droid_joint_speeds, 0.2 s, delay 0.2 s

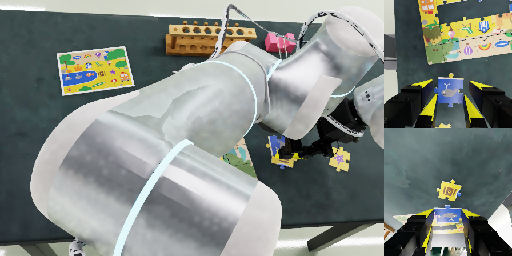R joints 43 -33 -33 124 13 60 93, 537 -177 71, 0 50 -86, -100 0 0, 52. L joints -49 -77 34 79 5 37 -128, 536 -140 85, 0 0 -100, 100 1 0, 65. Camera 145 206 850, 48 -16 -86, -7 -99 15

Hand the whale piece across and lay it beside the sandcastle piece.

[0.00, 0.00, 0.00, 0.00, 0.00, 0.00, 0.00, 0.46, 0.01, -0.02, 0.00, 0.02, 0.00, 0.03, 0.00, 0.24]
